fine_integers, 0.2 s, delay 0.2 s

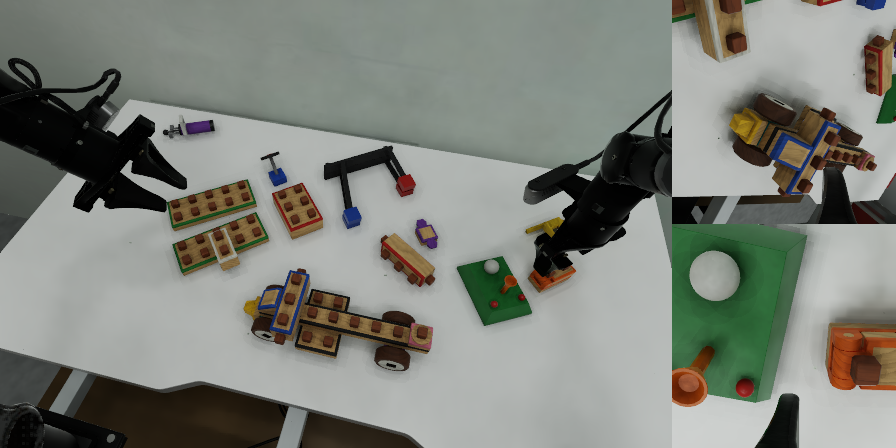R 415 -297 87, 0 1 -100, 64 -77 -1, 79. L 312 263 226, 19 -62 -76, 47 -63 62, 38. Camera 21 -22 643, 56 12 -82, 21 -98 0
41486,-29744,8744,-29499,-10599,-40,7858,31196,26304,22587,23430,6764,175,3754

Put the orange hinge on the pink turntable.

41959,-30784,6528,-29739,-9933,87,7894,31200,26311,22589,23444,6773,198,3694
